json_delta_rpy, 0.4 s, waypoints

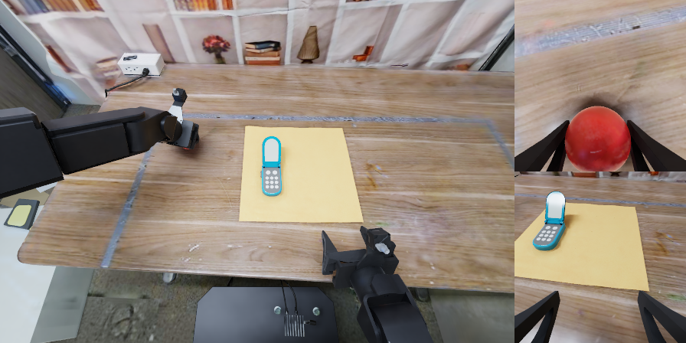R 349 -149 77, 89 10 -44, 11 -99 0, 79. L 642 232 30, 47 -11 -88, -25 -97 0, 58. Base. Camera 222 23 545, 51 1 -86, 0 -100 -1

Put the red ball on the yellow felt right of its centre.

{"right": {"position": {"x": 0.2, "y": 0.3, "z": 0.2}, "grip": 0.80}, "left": {"rotation": {"roll": 0.0, "pitch": 0.0, "yaw": 0.1}, "grip": 0.46}}
